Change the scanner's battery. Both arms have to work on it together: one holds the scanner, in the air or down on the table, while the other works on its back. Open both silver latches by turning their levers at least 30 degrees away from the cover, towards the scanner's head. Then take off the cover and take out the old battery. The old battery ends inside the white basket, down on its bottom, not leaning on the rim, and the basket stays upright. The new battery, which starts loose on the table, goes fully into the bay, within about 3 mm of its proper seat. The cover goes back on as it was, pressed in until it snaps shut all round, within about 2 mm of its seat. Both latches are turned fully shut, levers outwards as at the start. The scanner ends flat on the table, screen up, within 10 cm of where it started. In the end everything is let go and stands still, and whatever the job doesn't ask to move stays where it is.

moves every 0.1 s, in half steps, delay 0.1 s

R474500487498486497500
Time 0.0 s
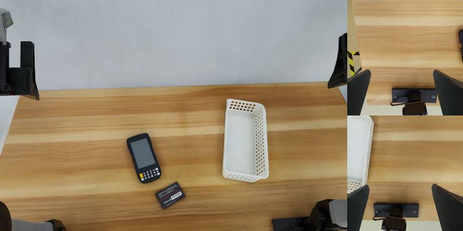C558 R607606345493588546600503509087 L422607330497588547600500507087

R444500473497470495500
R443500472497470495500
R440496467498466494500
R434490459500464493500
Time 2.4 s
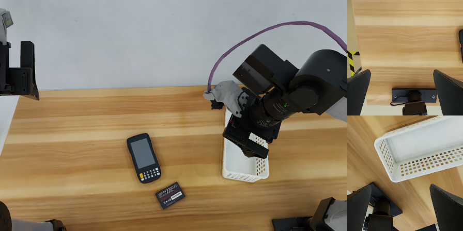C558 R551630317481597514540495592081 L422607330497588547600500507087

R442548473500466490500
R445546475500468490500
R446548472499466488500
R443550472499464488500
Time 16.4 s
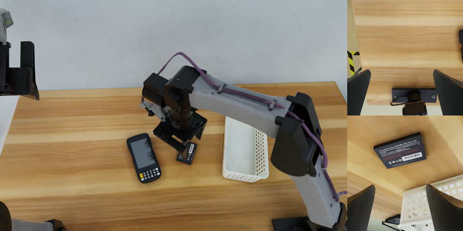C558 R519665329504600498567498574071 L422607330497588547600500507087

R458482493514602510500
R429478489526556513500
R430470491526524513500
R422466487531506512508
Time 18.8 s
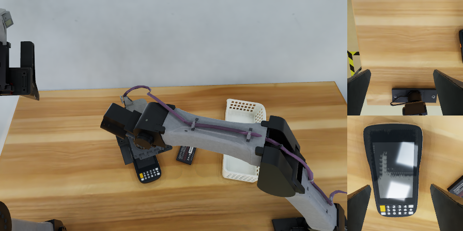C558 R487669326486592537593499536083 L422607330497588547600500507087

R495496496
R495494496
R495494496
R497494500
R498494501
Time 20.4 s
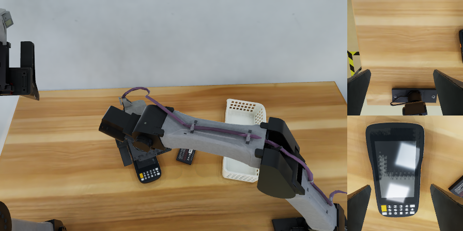C558 R486669325486591539593499536083 L422607330497588547600500507087

R500524497
R508528494503500498500
R505526494
R508524494
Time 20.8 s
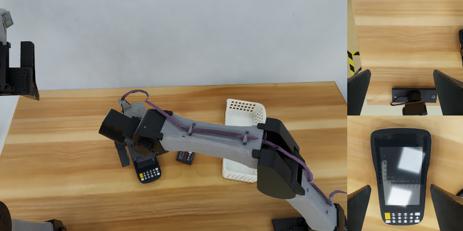C558 R484671326484590541593500536083 L422607330497588547600500507087

R505512497
R505514497
R503518498
R505522497
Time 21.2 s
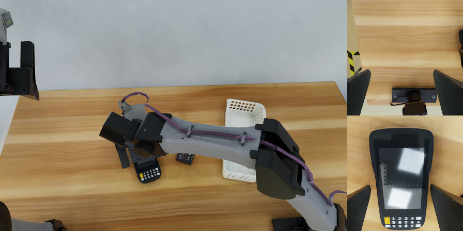C558 R484673326483589542593501536083 L422607330497588547600500507087

R507522495
R508522494
R511522495
R510522493
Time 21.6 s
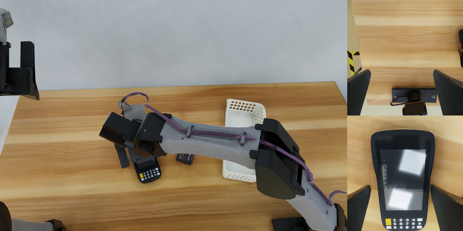C558 R484673326483589542593501536083 L422607330497588547600500507087

R510520493
R508520494
R507518495
R506514498
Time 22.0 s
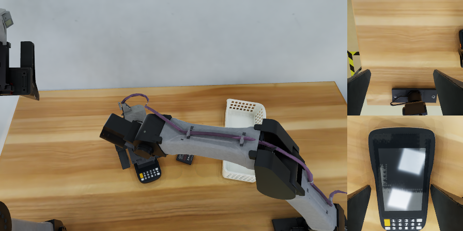C558 R484675325484589542593500536083 L422607330497588547600500507087

R504508499
hold
hold
hold
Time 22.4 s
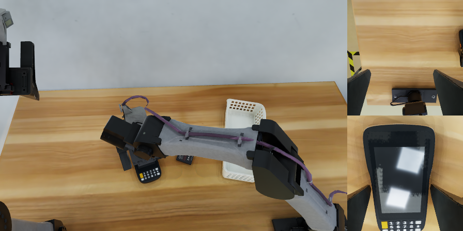C558 R485676325485590542593499536083 L422607330497588547600500507087

R500500500501498502460 L525488497509494491500
R500500500500498500460 L550476494519488482500
R502478499498500501460 L570466492526484474500
R500458500498500501460 L581458487530482469500
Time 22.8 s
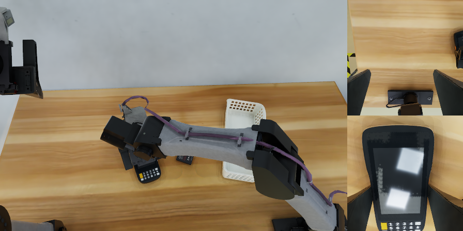C558 R485676325485589542593499536073 L425605330498586551599496510087

R501434504500504510460 L583460485528482463500
R493412515502510520490 L583470485525482460500
R490388527505518535490 L581480487520484456500
R494364536506526547490 L581484487518486456500
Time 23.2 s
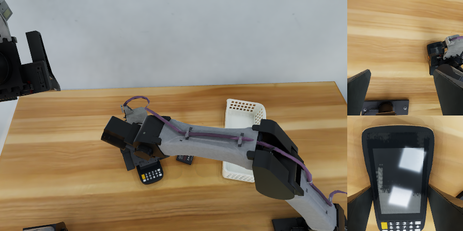C558 R487676324487590541594497534073 L437599329506576565597480515087

R495340545509532557490 L578488486515488455500
R492354540509526550490 L554494489508492467500
R495356538508526549490 L552498487507492465500
R499364537506526550490 L560498492509494461500
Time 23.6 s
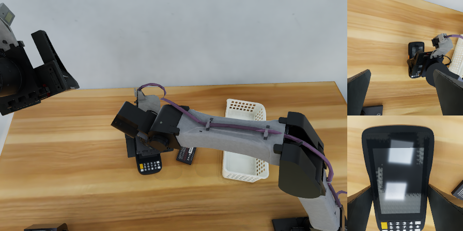C558 R487665329477586546597514522073 L447597328516568572591461517087

R505360538505528555490 L571498486510494456500
R505346541507530561490 L573496482509496454500
R505336545506532564490 L573496482505496452500
R507338541506532564490 L573498482504498450500
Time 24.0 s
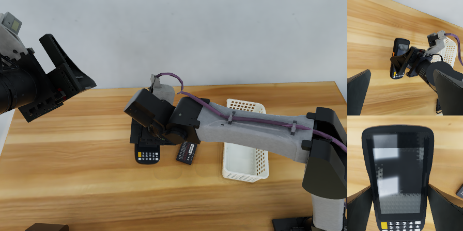C558 R488657333469581550595529511073 L456597328525559577583446514087

R509344537505530563490 L573500485501500450500
R518356532505528563490 L572504484499502450500
R524364530505528563490 L571506482496502449500
R536378523503526564490 L569518480493504449500
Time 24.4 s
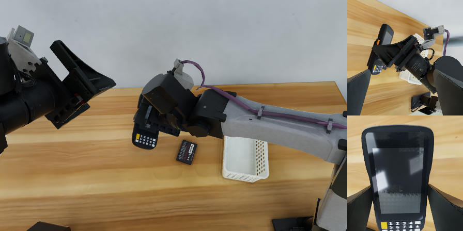C558 R489644339458570558585552498073 L468596327538547580568428510087

R542386522505526565490 L568524481491506450500
R552400515505524565490 L566536483490508451500
R559410510505522565490 L566546483488508452500
R563416506503520564490 L564558479486510453500
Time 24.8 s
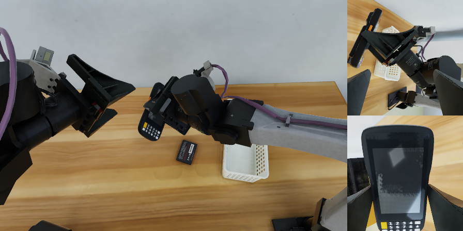C558 R495637343450556566567573489073 L479599326551534579549413506087

R562420505503520564490 L561566479485512454500
R541420503504512551490 L540550484484508467500
R540422504506512550490 L539552482481510469500
R541420505508512553490 L544548486488512466500
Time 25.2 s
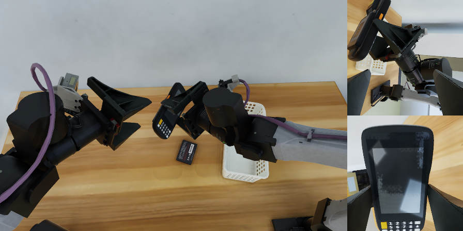C558 R505636343446542573545588483073 L489609324562524575527404508087

R540422504506510547490 L540548484488512472500
R541424505506508547490 L537552491482510478500
R538422505509508550490 L538538498487508482500
R540424504509506547490 L537540501487508485500
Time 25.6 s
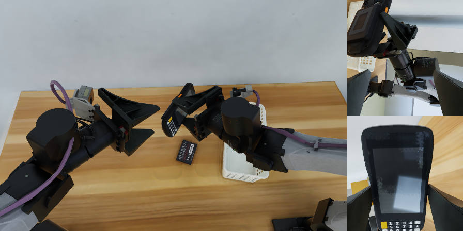C558 R511635344445531577527594482073 L496614324569515571513401508087

R527428503507504537490 L523534498489506491500
R521428502507502534490 L518526504491502494500
R517424500510500535490 L517512507495502496500
R520424501510500535490 L517514510
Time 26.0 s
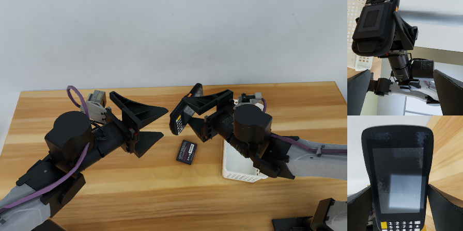C558 R516635345445525580515597481073 L500619325572515568509401512087

R518426502510500532490 L515510511
R516428501509500530490 L515500511
R514426500511498529490 L514496512
R516426498512498531490 L514492512
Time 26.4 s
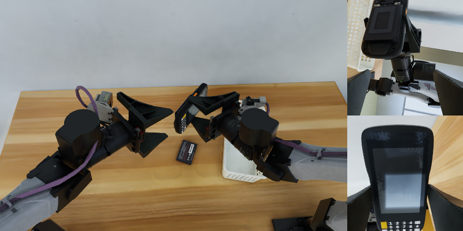C558 R519635345445520581508598481073 L503622326573517567509402515087

R513426501511498529490 L511486512
R507430500509498523490 L509482509505498497500
R503430498509496520490 L505478507507498495500
R502428499511496519490 L503476505507498495500
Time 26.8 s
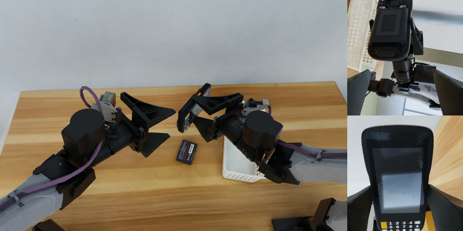C558 R520635345446517582503598481073 L504623327572518567510402516087

R502428499511496519490 L503480505
R502428499511496519490 L503482505
R502436499509498516490 L502482503
R499458498507498510490 L502486503
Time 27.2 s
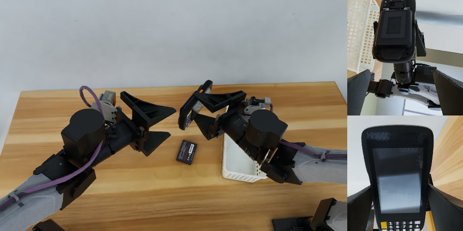C558 R521631345445514582499599483073 L504623327572517567509401515087

R496476501503498505490 L501490502
R495486503 L501494502
R495488503
R496488505
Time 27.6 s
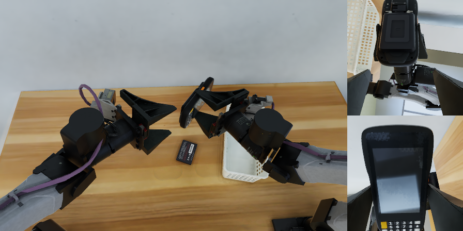C558 R521627345443510582496599485073 L505621328572515568508401513087

R495488503
R497490502
R498496501
hold
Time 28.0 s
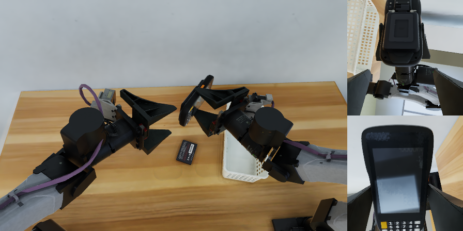C558 R521625345443509582495599486073 L505621328572515568508401513087

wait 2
L514504510499502496500
L530510518499504491500
L536518523497504492500
L533522523495504496500
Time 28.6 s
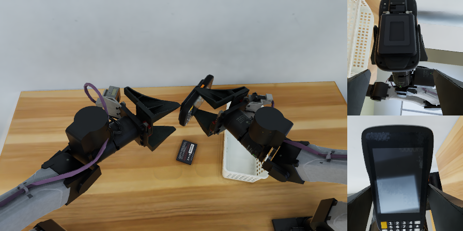C558 R521625345443509582495599486073 L508621330574511567505401511087

L520510515
L518504514
L515502514
L516504516
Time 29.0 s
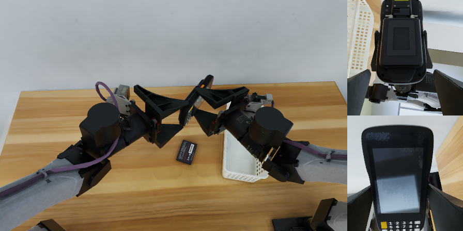C558 R521625345443509582495599486073 L512622333575511565503401512087

L508508511
L507504510
L510504510
L511504512
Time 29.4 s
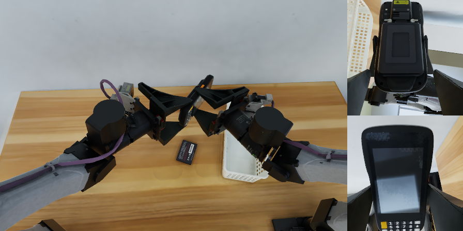C558 R521625345443509582495599486073 L514623335575511565504401513087

L511506512
L508506511
L505504507
L502504503
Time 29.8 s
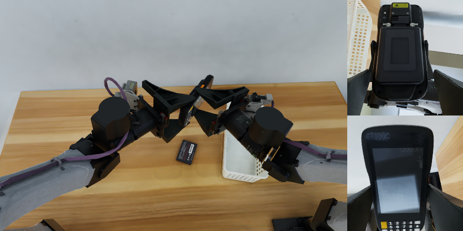C558 R521625345443509582495599486073 L516623337575511565503401513087

hold
hold
L498504501
L500504500
L500504500
L498504501
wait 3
L500502500500500500460
L500502500500500500460
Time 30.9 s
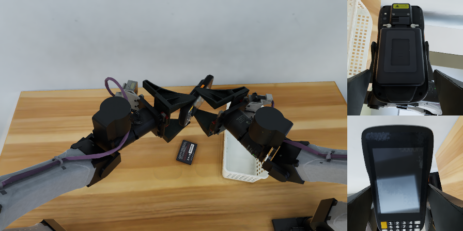C558 R521625345443509582495599486073 L516623337575511566504401513087

L500500500500500500460
L499500498500500500460
L499500498500500500460
hold
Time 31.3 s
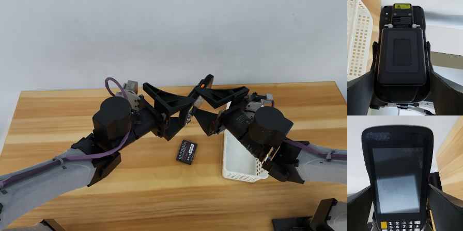C558 R521625345443509582495599486073 L516623337575511566504401513072

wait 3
R500502500500500500514
R500502500500500500514
R500502500500500500512
R502510499
